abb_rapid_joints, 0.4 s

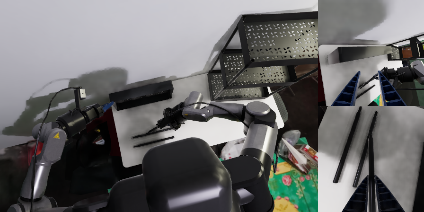R joints -46 -50 71 -96 106 -46 32, 292 -69 63, -4 45 -89, 96 28 10, 12. L joints -11 61 -7 -114 -87 -53 -109, 400 172 296, 44 -67 -60, -17 -71 68, 37. Camera 132 5 1160, 23 -6 -97, -24 -97 0
T_ROB_R: MoveAbsJ [-46.0,-50.4,71.3,-95.6,105.7,-45.6,31.9], vmax, fine, tool0;
T_ROB_R: g_MoveTo 11.6;
T_ROB_L: MoveAbsJ [-11.4,61.2,-6.7,-114.1,-87.1,-52.9,-108.9], vmax, fine, tool0;
T_ROB_L: g_MoveTo 36.6;

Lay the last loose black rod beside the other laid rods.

T_ROB_R: MoveAbsJ [-46.5,-38.2,71.4,-83.5,103.3,-38.0,44.6], vmax, fine, tool0;
T_ROB_R: g_MoveTo 0.0;
T_ROB_L: g_MoveTo 35.8;
